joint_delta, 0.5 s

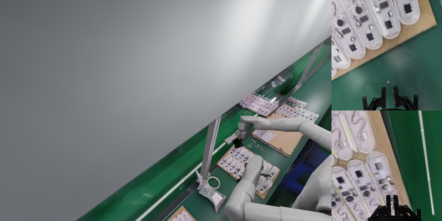R joints 74 29 -99 -51 17 34 62, 519 -260 28, 0 0 -100, 97 -26 0, 5. L joints -66 27 94 -104 12 54 -76, 307 45 42, 0 0 -100, -90 43 0, 15. Camera 223 781 1139, 59 -52 -62, -66 -75 0

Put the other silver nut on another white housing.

R509511501481500513506515 L469494544508430500562499
